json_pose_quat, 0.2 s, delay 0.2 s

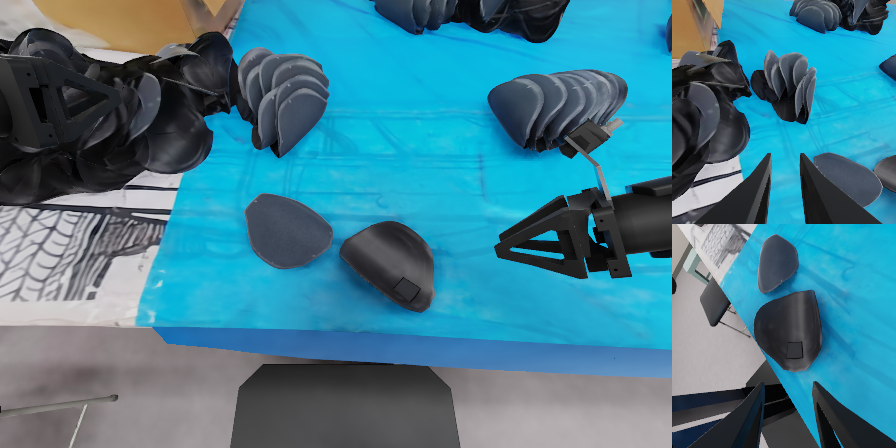R 371 -174 142, 11 76 -64, 63 -55 -54, 38. L 493 276 245, 77 -36 -52, -34 -93 14, 22. Base. Camera 217 25 451, 50 0 -86, 0 -100 0
{"right": {"position": [0.371, -0.174, 0.142], "rotation": [0.378, -0.860, -0.286, -0.188], "gripper": 0.038}, "left": {"position": [0.493, 0.276, 0.245], "rotation": [0.146, 0.865, -0.118, 0.466], "gripper": 0.022}, "base": [0.000, 0.000, 0.000]}

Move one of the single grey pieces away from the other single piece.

{"right": {"rotation": [0.379, -0.860, -0.286, -0.188]}, "left": {"position": [0.493, 0.276, 0.246]}, "base": [0.019, -0.001, 0.002]}
